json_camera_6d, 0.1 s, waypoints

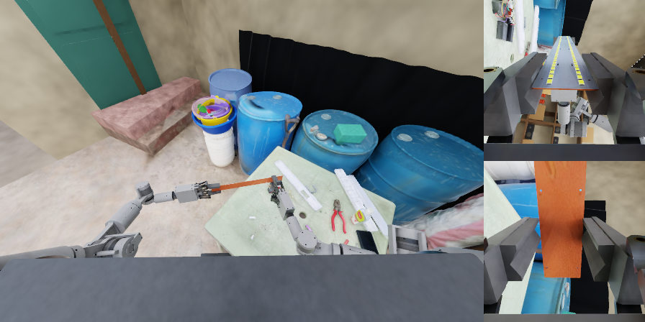R 171 108 841, -18 -63 75, -3 -76 -65, 38. L -125 143 815, 98 -14 11, -3 -76 -65, 30. Base. Camera 937, -1 -64 -77
{"right": {"position": [0.171, 0.108, 0.841], "rotation": [-0.984, 0.137, -0.117, -0.029, -0.761, -0.648], "gripper": 0.038}, "left": {"position": [-0.125, 0.143, 0.815], "rotation": [-0.181, -0.638, 0.749, -0.035, -0.757, -0.653], "gripper": 0.030}, "base": [0.000, 0.000, 0.000]}

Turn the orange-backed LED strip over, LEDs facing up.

{"right": {"position": [0.170, 0.110, 0.841], "rotation": [-0.984, 0.140, -0.110, -0.013, -0.674, -0.739], "gripper": 0.033}, "left": {"position": [-0.123, 0.144, 0.815], "rotation": [-0.183, -0.723, 0.666, -0.013, -0.676, -0.737], "gripper": 0.023}, "base": [0.000, 0.000, -0.001]}
